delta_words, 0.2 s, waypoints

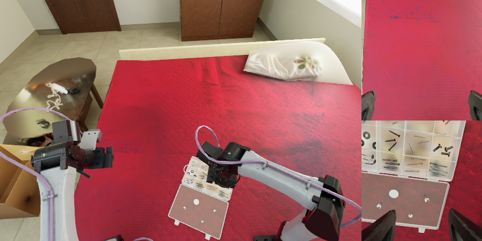R 132 724 290, 2 99 13, 97 1 -25, 50. L -316 590 323, -1 89 46, 100 -1 5, 90. Camera 907, -2 76 64, 100 3 0

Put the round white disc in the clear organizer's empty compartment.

R left 50 down 29 near 18 tipnear 5 cw 5 tipleft 1 close 6
